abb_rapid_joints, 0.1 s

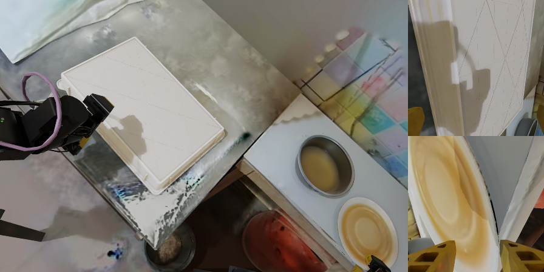R joints -87 104 46 -13 -44 28, 135 -718 23, 71 -19 -67, -64 20 -74, 38. L joints -49 79 45 -11 -18 -102, 278 153 129, 67 -31 -68, 57 -37 73, 94. Camera 1 -8 774, 45 -15 -88, 21 -94 27
T_ROB_R: MoveAbsJ [-86.6,103.8,45.6,-12.7,-44.4,28.0], vmax, fine, tool0;
T_ROB_R: g_MoveTo 37.6;
T_ROB_L: MoveAbsJ [-49.2,79.0,44.7,-11.3,-17.9,-101.5], vmax, fine, tool0;
T_ROB_L: g_MoveTo 94.3;

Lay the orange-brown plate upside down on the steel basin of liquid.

T_ROB_R: MoveAbsJ [-86.5,103.8,45.6,-12.3,-44.1,28.2], vmax, fine, tool0;
T_ROB_R: g_MoveTo 33.9;
